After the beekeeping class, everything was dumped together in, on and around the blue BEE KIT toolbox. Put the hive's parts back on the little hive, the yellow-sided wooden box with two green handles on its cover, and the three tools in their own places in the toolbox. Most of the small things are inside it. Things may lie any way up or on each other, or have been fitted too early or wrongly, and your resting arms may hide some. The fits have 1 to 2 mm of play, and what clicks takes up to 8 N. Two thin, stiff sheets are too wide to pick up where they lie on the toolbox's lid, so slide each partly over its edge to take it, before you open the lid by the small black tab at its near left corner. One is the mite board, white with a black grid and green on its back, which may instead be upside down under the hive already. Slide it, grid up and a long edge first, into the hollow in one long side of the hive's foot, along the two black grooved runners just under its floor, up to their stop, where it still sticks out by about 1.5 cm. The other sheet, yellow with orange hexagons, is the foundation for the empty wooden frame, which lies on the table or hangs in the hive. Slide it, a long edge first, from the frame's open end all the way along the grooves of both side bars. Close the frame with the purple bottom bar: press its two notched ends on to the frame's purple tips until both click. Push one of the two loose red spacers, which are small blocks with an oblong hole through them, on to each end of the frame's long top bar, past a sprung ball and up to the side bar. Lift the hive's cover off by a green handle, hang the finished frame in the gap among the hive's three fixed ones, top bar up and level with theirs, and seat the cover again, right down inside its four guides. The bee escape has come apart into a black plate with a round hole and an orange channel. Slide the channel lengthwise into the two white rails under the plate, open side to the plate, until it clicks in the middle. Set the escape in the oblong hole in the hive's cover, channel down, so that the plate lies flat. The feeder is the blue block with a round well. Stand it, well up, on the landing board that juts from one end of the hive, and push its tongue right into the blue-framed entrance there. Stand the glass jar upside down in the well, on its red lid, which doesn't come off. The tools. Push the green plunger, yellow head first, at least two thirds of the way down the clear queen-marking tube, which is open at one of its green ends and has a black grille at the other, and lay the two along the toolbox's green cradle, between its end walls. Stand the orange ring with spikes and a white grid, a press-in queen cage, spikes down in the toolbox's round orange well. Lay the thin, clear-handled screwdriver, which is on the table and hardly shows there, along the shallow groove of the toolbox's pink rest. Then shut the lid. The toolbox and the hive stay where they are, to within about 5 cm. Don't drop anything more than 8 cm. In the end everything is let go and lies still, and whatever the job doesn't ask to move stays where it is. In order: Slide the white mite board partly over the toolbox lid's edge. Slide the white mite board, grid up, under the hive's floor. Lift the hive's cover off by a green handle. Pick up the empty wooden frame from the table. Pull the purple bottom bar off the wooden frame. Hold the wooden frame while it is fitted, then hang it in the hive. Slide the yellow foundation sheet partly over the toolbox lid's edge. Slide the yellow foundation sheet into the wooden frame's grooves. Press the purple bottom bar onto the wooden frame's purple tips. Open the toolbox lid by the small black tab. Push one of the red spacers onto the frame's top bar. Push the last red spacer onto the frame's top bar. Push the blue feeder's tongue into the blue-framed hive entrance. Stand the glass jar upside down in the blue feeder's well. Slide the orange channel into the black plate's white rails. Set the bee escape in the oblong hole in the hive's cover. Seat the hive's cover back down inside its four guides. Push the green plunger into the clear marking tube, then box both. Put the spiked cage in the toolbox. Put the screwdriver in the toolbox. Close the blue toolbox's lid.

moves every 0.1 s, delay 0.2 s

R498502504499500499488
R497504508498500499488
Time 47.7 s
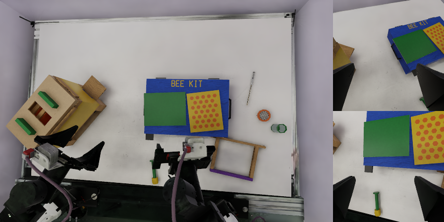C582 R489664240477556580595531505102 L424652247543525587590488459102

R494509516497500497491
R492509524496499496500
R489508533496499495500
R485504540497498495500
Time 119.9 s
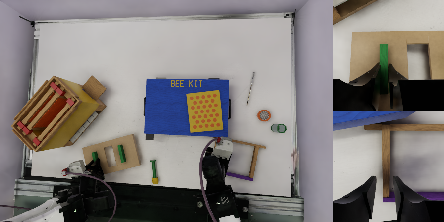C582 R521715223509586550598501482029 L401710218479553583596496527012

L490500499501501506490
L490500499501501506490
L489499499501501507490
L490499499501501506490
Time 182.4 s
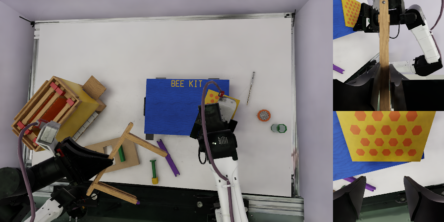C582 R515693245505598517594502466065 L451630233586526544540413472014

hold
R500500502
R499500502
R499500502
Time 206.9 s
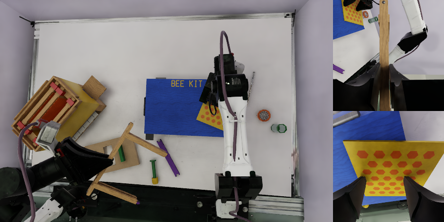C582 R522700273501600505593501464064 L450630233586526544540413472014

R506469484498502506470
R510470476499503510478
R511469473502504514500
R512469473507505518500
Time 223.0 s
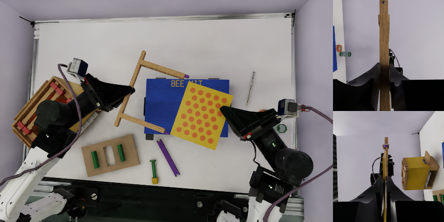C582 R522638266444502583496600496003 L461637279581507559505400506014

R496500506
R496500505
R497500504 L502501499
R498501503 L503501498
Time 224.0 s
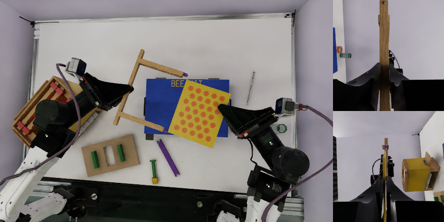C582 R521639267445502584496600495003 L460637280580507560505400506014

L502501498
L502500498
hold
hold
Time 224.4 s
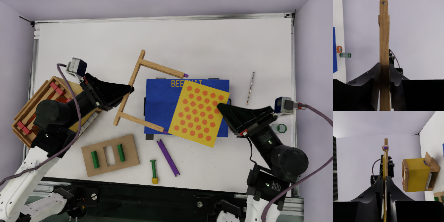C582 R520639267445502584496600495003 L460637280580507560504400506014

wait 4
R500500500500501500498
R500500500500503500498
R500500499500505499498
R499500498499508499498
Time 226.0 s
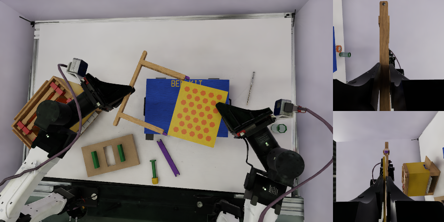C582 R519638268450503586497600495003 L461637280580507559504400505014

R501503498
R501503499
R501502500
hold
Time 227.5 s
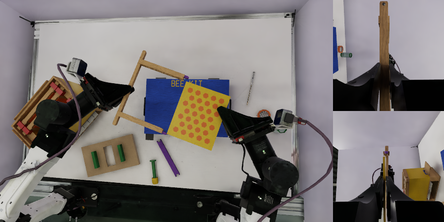C582 R521639265458503591496600495003 L460638280580508560505400506014

R499500503 L502498499
R499499503 L502498499
R499499502 L502499499
L501498499
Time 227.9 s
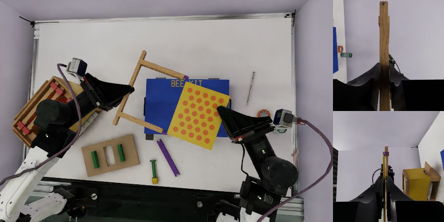C582 R520639266459504591496600494003 L460638280580508560505400506014

L501498499
L501499499
L501499499
L501499499
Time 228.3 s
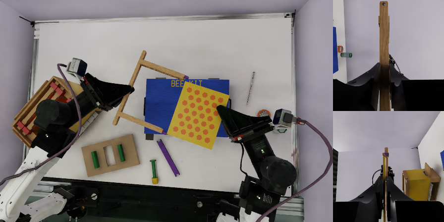C582 R520639266460504592496600494003 L460637280580508560505400506014

R502499499501501500498 L501499499
R503499498
R505498497501503499498
R506498496501504499498
R508498495501504499498
R509499495501505499498
R508501496501504499498
R507502497 L499502500
R506503498 L499502501
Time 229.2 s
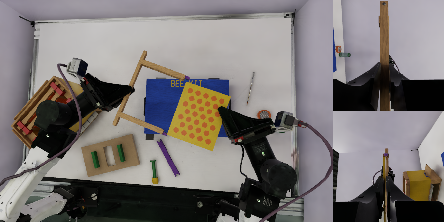C582 R521638265462503592496600495003 L461637280580506559504400505014

R506504499 L499503501
R505504499 L499502501
R506504499 L499502501
R504504499 L499502500
R503502499 L499502501
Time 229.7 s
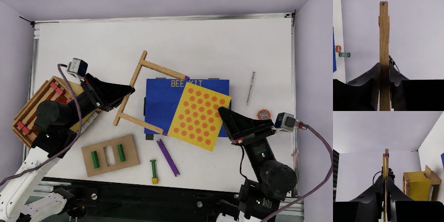C582 R521638265463503593496600495003 L461637280580506559504400505014

R502499499 L496502504
R501498499 L495501504
L496501504
L496501504
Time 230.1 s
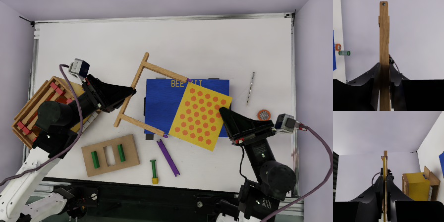C582 R522639265464504593496600495003 L462637279581506558504400505014

L497501502
L498501502
L498501502
L498501502
L498501502
L498501502
R499498499 L498499502
R499499499 L499498502
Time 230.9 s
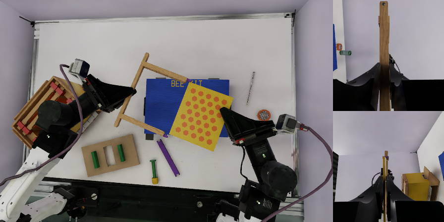C582 R522639265465504593496600495003 L462638279581508558505400506014

L499497501
L500497501
L500497501
L500498500
L500497500
R499502499 L500497500
R499503499499501501498 L500497500
R500504498498502501498 L500498500
R500504498498502502498 L500498500
R502504499498503501498
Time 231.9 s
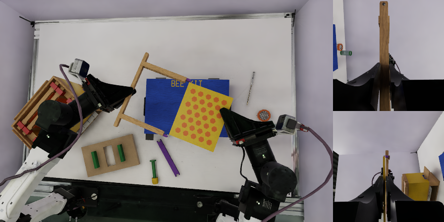C582 R522639264465503593497600496003 L461638279581508558505400506014

R502505501498502502498
R502505502497502501498
R502504502497501501498
R502503502
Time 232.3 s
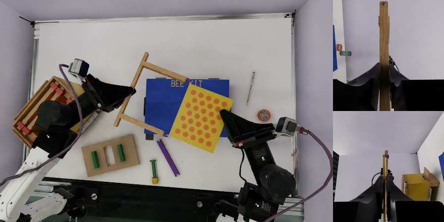C582 R522639263466503594497600496003 L461637279581507558505400505014

R501503502
R501503502
R500502501
hold
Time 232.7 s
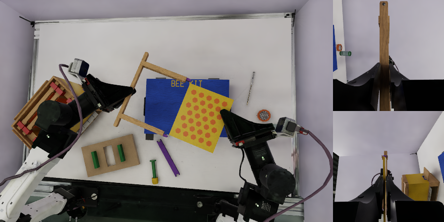C582 R523639263467504594496600495003 L461637279581507558505400505014

hold
hold
R500498501
R500498501
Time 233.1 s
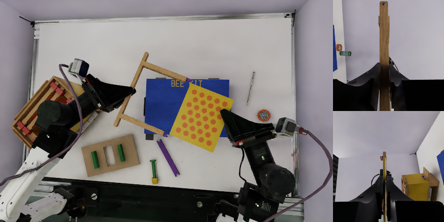C582 R523640263467505594496600493003 L461637279581507558505400505014

R500498501
R500497500
R500497500
R500496500
R501495499
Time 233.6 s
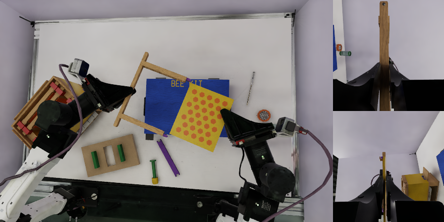C582 R523641264467505594495600493003 L461637279581507558505400505014

R502495498
R503495497502500500498
R503496497
R502497497
R501497497
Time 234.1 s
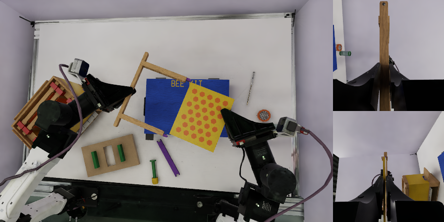C582 R523639264467504594496600494003 L461637279581507558505400505014

R499497497
R499497496
R499497497
R499497497
R499497497
R499497497
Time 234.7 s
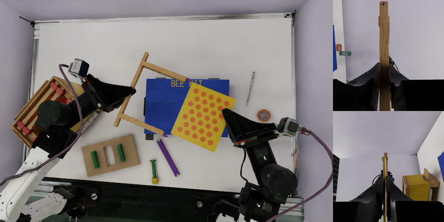C582 R524639264468504595495600494003 L461637279581507558505400505014

R499497497
R500498498
hold
hold
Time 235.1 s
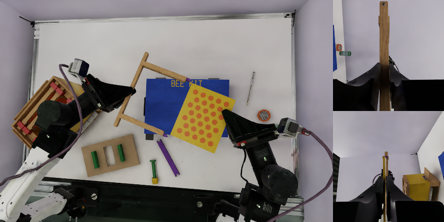C582 R524639263467504594495600495003 L461637279581507558505400505014

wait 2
R499501501
R498501502
R496501502
R496501502
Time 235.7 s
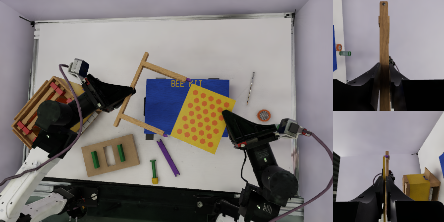C582 R524638263467503594496600495003 L461637279581507558505400505014

R497501502
R497501502
R498501502
R499501502
R499501502
R499501502
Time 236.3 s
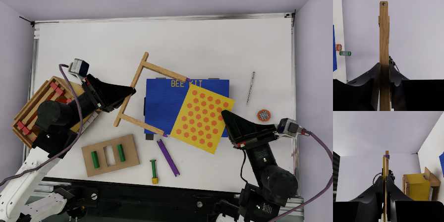C582 R523638263467503594496600495003 L461637279581507558505400505014

hold
hold
hold
hold
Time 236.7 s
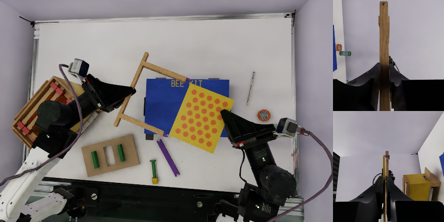C582 R523638263467503594496600495003 L461637279581507558505400505014

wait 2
R498501501
R496501502
R495501502
R494500503500499500498
R495500503
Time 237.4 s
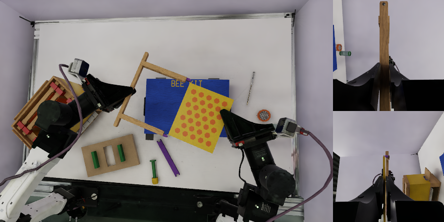C582 R522638263467503594496600495003 L461637279581507558505400505014

R495500503
R496499502
R497498501
R499498500
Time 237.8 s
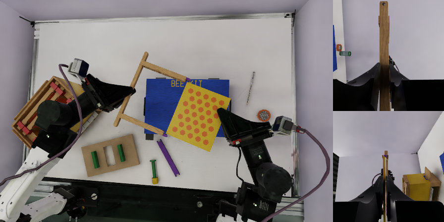C582 R520639264467504594496600494003 L461637279581507558505400505014

R499498500
R499498500
R499498500
R499498500
R500498500
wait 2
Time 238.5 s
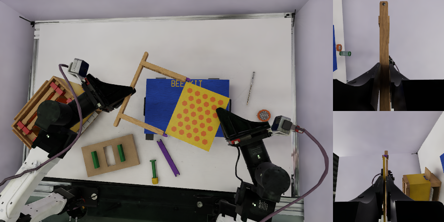C582 R520639264467504594496600495003 L461637279581507558505400505014

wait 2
R498499501
R496499501
R494499502
R493498503
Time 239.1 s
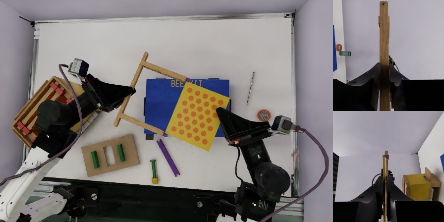C582 R520639265466503594496600495003 L461637279581507558505400505014

R493498503
R493498503
R495498502
R497498501
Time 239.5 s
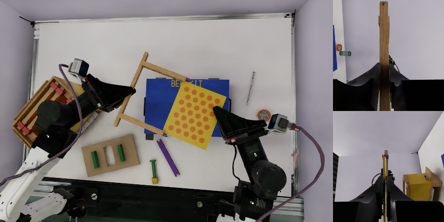C582 R518639265466504594496600495003 L461637279581507558505400506014

R499498500
hold
hold
hold
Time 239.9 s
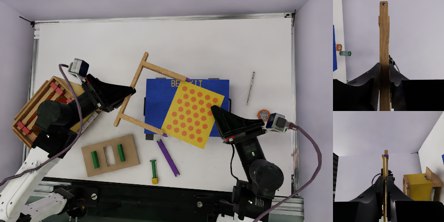C582 R517639266466504594495600495003 L461637279581507558505400506014

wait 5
R497499501
R493500503
R489500505
R486500506
R485500507
R484500508
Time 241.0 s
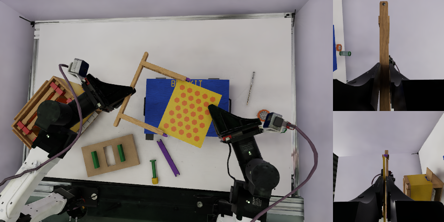C582 R515638267467503594496600495003 L461637279581507558505400506014

R484500508
R484500508
R484500508
R484500509
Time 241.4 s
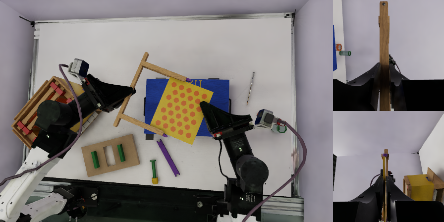C582 R509638269466504594496600495003 L461637279581507558505400506014

R483500509
R483500509
R484500508500501501498
R484500508
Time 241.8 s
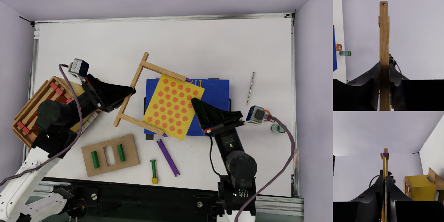C582 R504638271467504594496600494003 L461637279581507558505400506014

R484500508
R483500509
R484500508
R486500507
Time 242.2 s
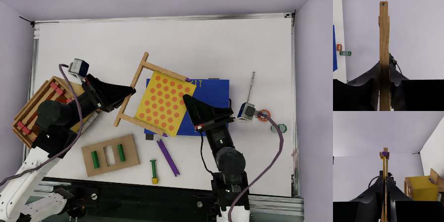C582 R498638273467504594496600494003 L461637279581507558505400506014

R489500506
R493500504
R493500504
R493500504
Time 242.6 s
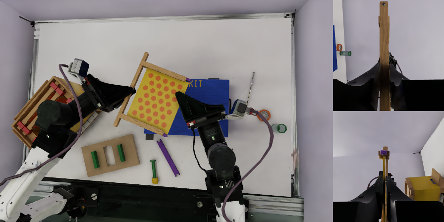C582 R494638275467504594496600494003 L461637279581507558505400506014

R491500505
R490500505
R493500504
R496500503
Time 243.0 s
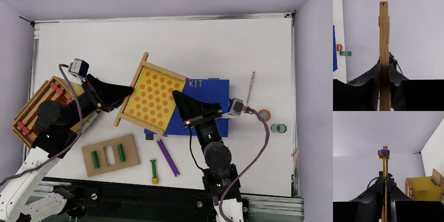C582 R492638276467504594496600494003 L461637279581507558505400506014

R497500502
R498500502
R498500502
hold
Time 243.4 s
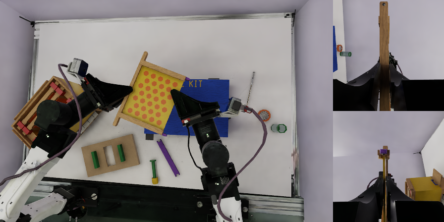C582 R491638276467504594496600494003 L461637279581507559505400506014

hold
hold
L502500499
L502500499
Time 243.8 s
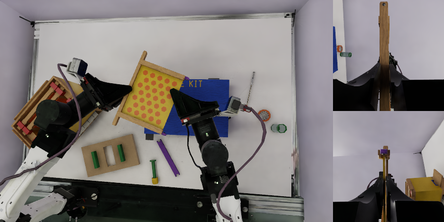C582 R491638277467504594496600495003 L460637280580507559505400506014

L502500499
L501499499
L501500499
R500500499500500500533 L502500499
R500500499500500500533 L501500499
R500501500500500500528
R503503501
R503504501 L498500502
R503505501 L498500502
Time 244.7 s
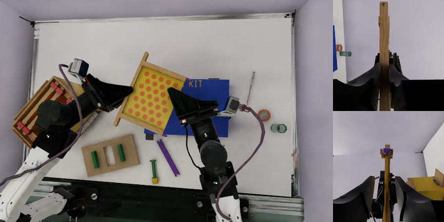C582 R490637277466502594496600496035 L461637279581507559505400506014

R503505501 L498500502
R503505499 L498500501
R503505497
R503506494
R504507491
R504507491
R503507492
R503507494
R502509496
R502509496
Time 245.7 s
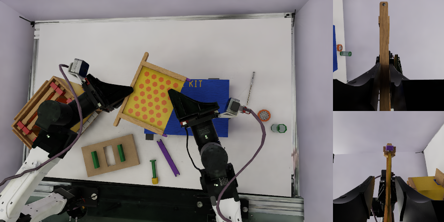C582 R490636275466501594496600497035 L461638279581507559505400506014

R502509496
R502508496
R502505497
R501503498
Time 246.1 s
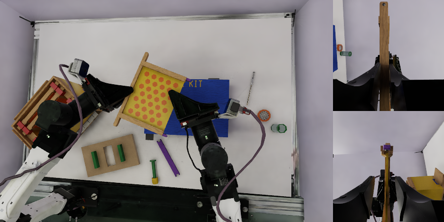C582 R490637275466502594496600496035 L461638279581507559505400506014

R500503500
R499503500
R499502500
hold
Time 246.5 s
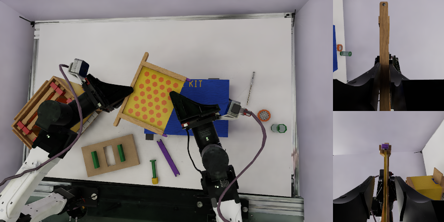C582 R491638274467503594496600496035 L461638279581507559505400506014

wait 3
R501500497
R502500494
R505500488
R506498485
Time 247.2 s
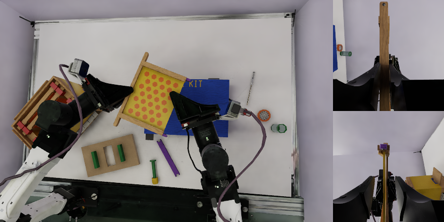C582 R491639274467504594496600495035 L461638279581507559505400506014

R506497486
R505497488
R503500491
R503502491
